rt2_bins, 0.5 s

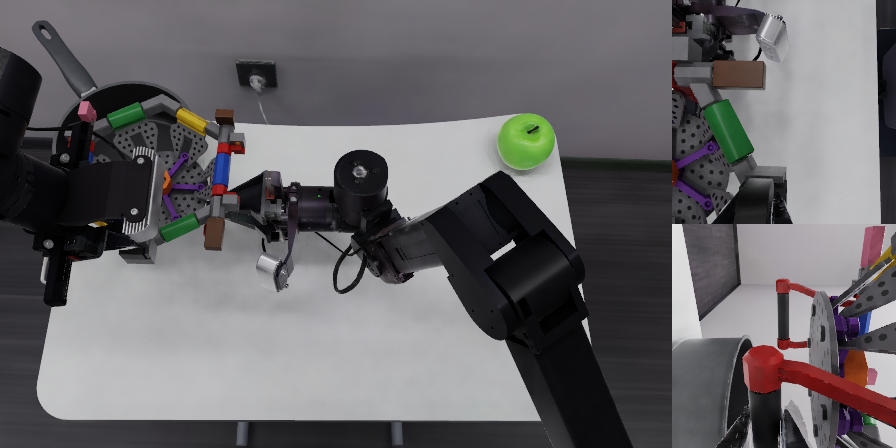R 375 119 124, 1 100 -2, -1 2 100, 13. L 279 180 253, 6 -48 -88, -100 1 -8, 12. Camera 19 -13 841, 42 -2 -91, 0 -100 2

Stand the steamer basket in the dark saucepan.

0 128 123 126 128 128 128 255 128 129 128 128 128 128 255
